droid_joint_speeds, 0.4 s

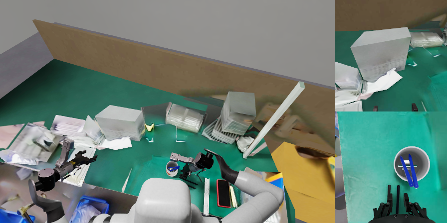R joints 61 57 -79 -116 47 58 28, 337 -97 104, 7 39 -92, 96 -29 -5, 23. L joints 22 41 -56 -118 -11 59 -72, 358 429 283, 75 -32 -58, -37 -93 3, 71. Camera -59 -8 1217, 62 1 -78, 3 -100 1

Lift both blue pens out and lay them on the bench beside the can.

[0.32, -0.02, -0.27, -0.01, -0.23, -0.20, 0.10, 0.53, 0.00, 0.00, 0.00, 0.00, 0.00, 0.00, 0.00, 0.00]
